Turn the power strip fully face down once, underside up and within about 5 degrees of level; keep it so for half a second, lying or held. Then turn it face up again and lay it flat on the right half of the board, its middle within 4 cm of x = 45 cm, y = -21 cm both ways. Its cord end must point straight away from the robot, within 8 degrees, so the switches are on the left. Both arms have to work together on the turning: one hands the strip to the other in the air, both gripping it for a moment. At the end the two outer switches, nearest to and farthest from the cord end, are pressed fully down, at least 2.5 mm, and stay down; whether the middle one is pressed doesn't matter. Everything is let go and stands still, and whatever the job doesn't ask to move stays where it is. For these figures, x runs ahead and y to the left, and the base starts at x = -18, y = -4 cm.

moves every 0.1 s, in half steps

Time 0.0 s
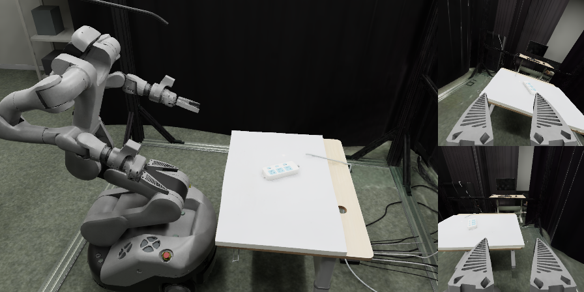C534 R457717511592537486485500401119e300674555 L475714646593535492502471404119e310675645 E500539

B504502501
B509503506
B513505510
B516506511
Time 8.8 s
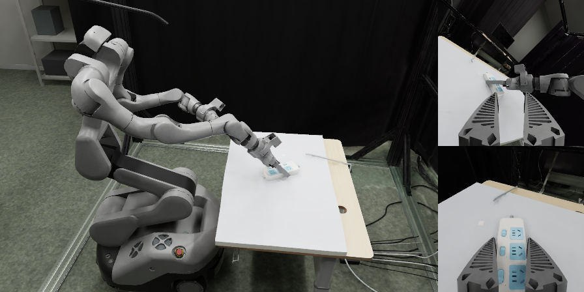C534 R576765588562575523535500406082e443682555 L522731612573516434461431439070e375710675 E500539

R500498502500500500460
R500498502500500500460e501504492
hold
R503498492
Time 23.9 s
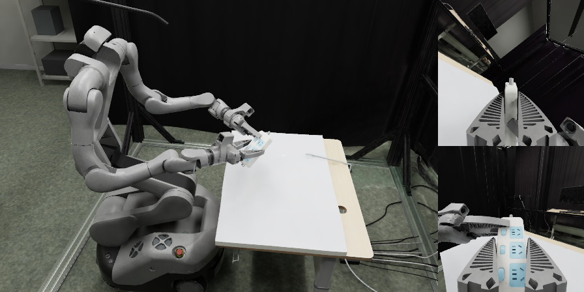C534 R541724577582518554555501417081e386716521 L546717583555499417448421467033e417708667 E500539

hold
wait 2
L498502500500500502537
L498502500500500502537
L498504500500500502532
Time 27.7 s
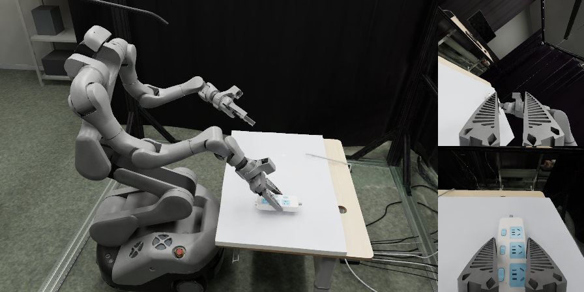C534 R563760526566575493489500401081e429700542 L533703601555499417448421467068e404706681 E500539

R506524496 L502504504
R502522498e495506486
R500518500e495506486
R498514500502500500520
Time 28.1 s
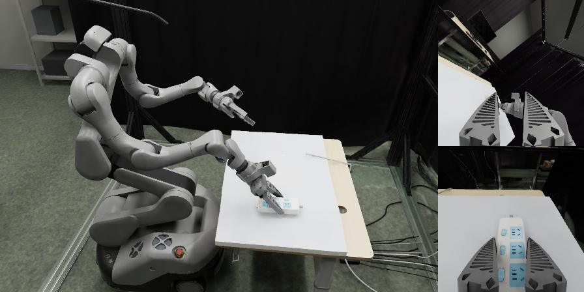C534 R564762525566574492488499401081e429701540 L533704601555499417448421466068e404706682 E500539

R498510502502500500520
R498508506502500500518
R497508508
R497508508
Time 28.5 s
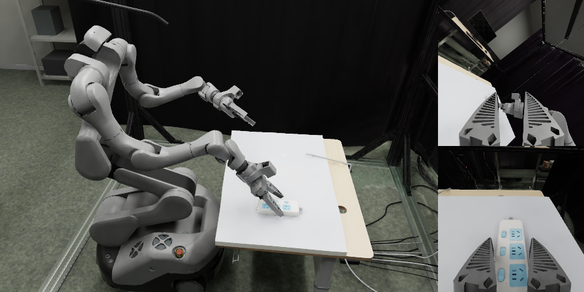C534 R564762525567574491488499401098e428701540 L533704601555499417448421466068e404706682 E500539

R497508508
R498506506
R498494504
R498480502
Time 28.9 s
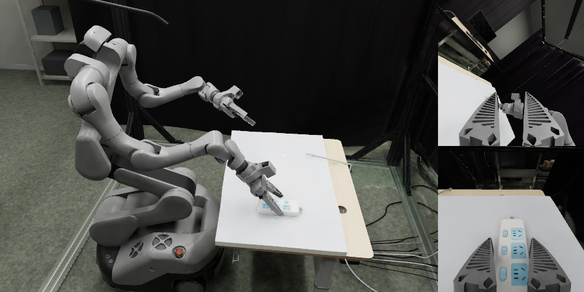C534 R564762526566574492488500401098e428701540 L533704601555499417448421466068e404706682 E500539

R498474500500500498500
R500474498500500494500
R498480496
R498488496500500496500
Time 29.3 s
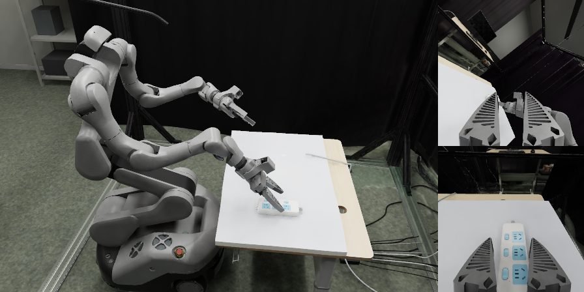C534 R564757526569572492489500401098e427702540 L533704601555499417448421466068e404706682 E500539

R498488496
R498488496500502496500
R500488496
R500488498500500496500e493506488 Le501494510
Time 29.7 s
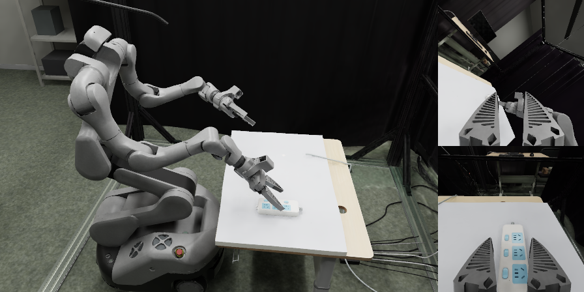C534 R564755526570570492489500401098e426703540 L533703601555499417448421467068e404706682 E500539

R500488496e493506486 Le501494510
R499494492 L500504504
R500498496
hold
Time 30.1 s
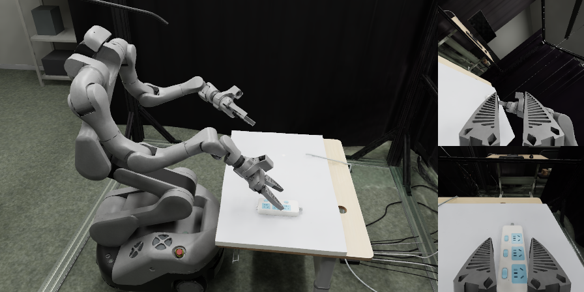C534 R564754526571570492488500401098e425703539 L533704601555499417448421466068e404705683 E500539

hold
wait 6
R510500503500500500460
R519500509500498500460
R523498511500498500460
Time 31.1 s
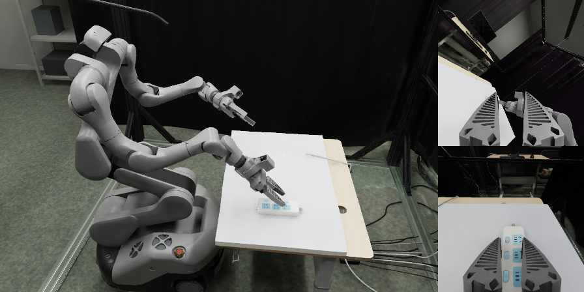C534 R566755527571570492489500401050e426702539 L533704601555499417448421466068e404705683 E500539

R525496510500498500460
R527496510500498500460
R527496510500498500478
R518502505
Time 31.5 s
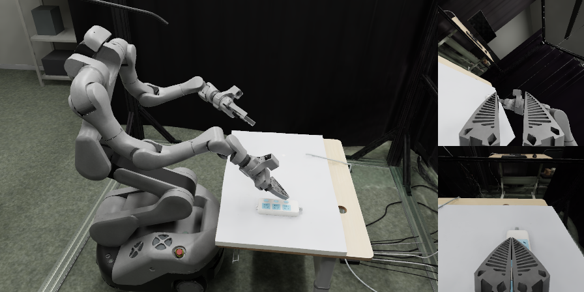C534 R570755529571570494491501400000e430700539 L533704601555499417448421466068e404705683 E500539

R508508499
R504516496
R502520496
R498520494
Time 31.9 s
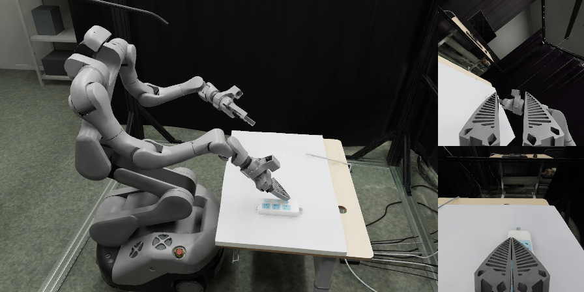C534 R571757530571570494491501400000e430700539 L533704601555499417448421466068e404705683 E500539

R496518494
R496512494
R498508494
R498508494
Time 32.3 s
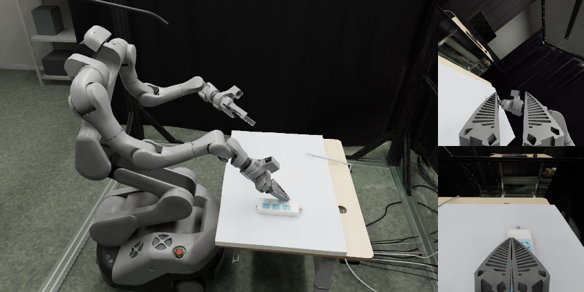C534 R571759530572570494491501400000e429700539 L533704601555499417448421466068e404705683 E500539

R498506494
R498490494
R500476494
R482472497
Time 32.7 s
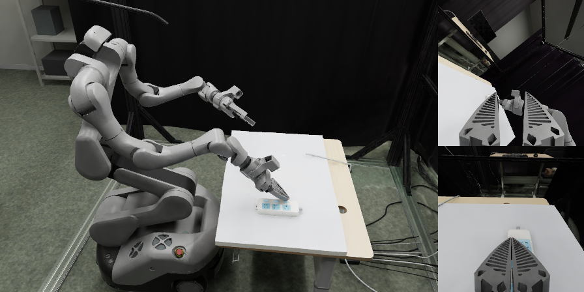C534 R570756530571570494491500400000e429701539 L533704601555499417448421466068e404705683 E500539

R466476498500502496500
R442492504e445538492
R426502507e437540490
R422508503498500498500
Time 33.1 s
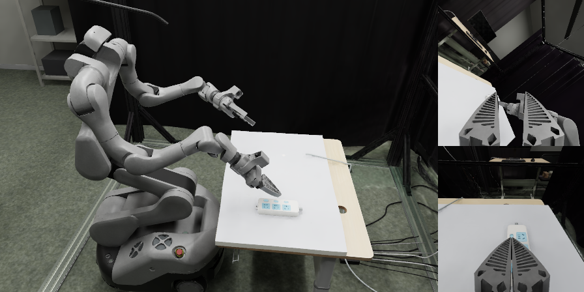C534 R562752530573568493490500401000e421706538 L533704601555499417448421466068e404705683 E500539

R420514507
R436516508
R468518504
R490520501
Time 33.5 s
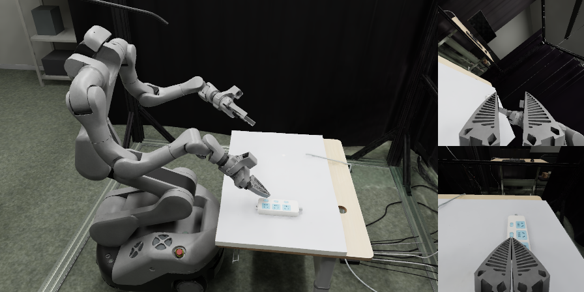C534 R550755531574567492490500401000e410711539 L533704601555499417448421466068e404705683 E500539

R498520500
R498522502
R498520500e489506485
R498518498e489506483
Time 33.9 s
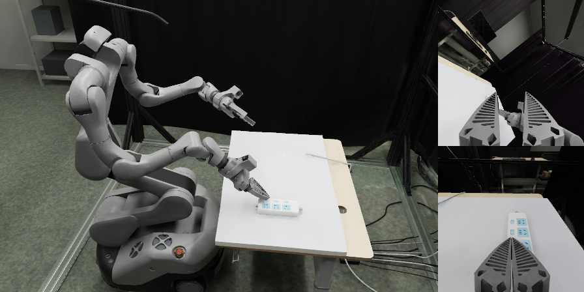C534 R550758532574567493490500400000e409711537 L533704601555499417448421466068e404705683 E500539

R498512494
R498506496
R496506500
R496506500
R498490500
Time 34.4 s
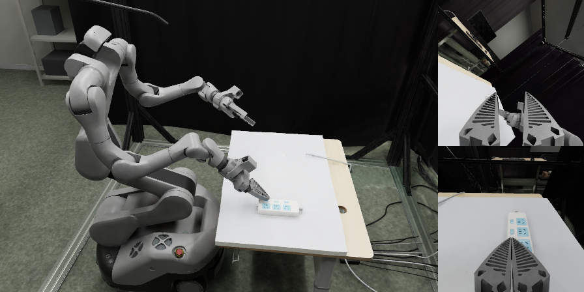C534 R550759531574567492490500400000e408712536 L533704601555499417448421466068e404705683 E500539

R500474500
R498466498499500492540
R496462494499500484540
R485468491499500482540
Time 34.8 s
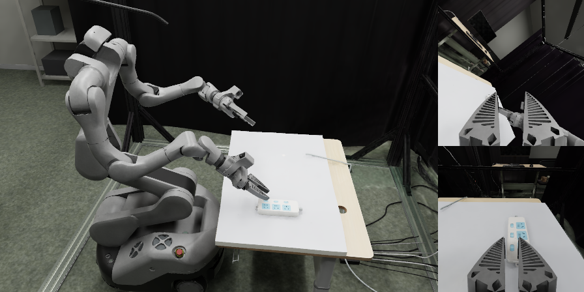C534 R549752531578562493490500400039e404713535 L533704601555499417448421466068e404705683 E500539

R485466487497500478540
R481460487496500474540
R477456485496500472540
R485474491497500484540
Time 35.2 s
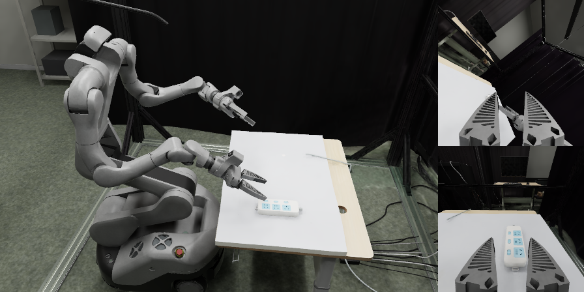C534 R546745529587549492490500400091e391716531 L533704601555499417448421466068e404705683 E500539

R494496496500500496528
R500496498500500498513
R502494498
R502494498
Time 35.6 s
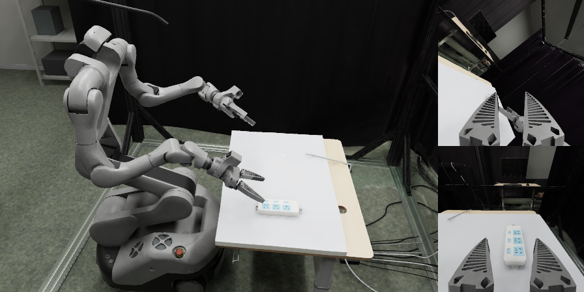C534 R545745529588548492490500400118e389716531 L533704601555499417448421466068e404705683 E500539

R502494498
R502494498
R502496498
hold
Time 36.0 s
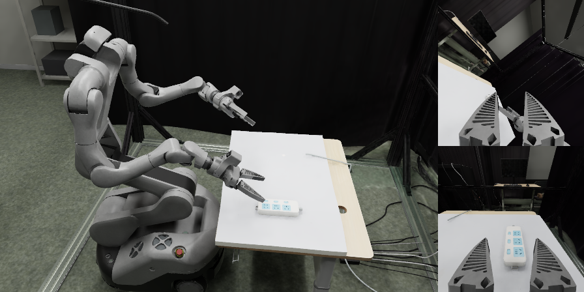C534 R545744529588547492490500400118e389716531 L533704601555499417448421466068e404705683 E500539

hold
hold
hold
hold
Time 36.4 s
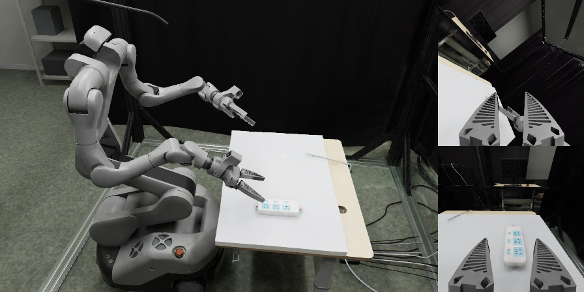C534 R545744529588547492490500400118e389716531 L533704601555499417448421466068e404705683 E500539

hold
hold
hold
hold
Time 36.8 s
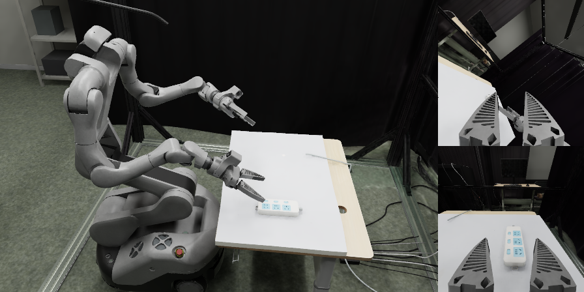C534 R545744529588547492490500400118e389716531 L533704601555499417448421466068e404705683 E500539

hold
hold
hold
hold
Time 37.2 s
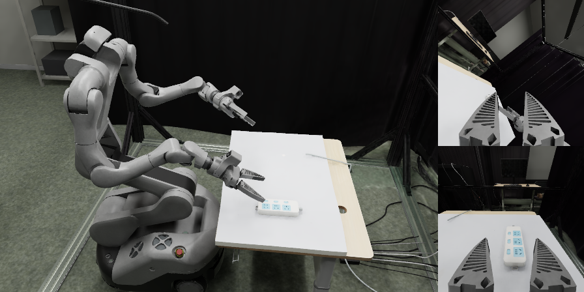C534 R545744529588547492490500400118e389716531 L533704601555499417448421466068e404705683 E500539

done
